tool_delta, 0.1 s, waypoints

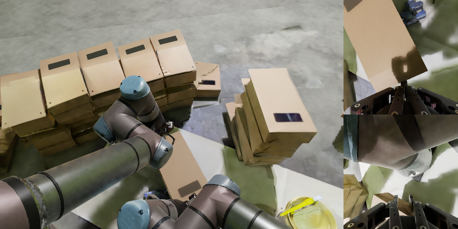R 68 771 173, 49 84 25, -66 54 -52, 30. L -38 762 447, 22 97 7, -97 22 6, 1. Camera 871, 0 81 58, 100 0 0

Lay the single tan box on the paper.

R501507491501496494501 L513528493501498492499
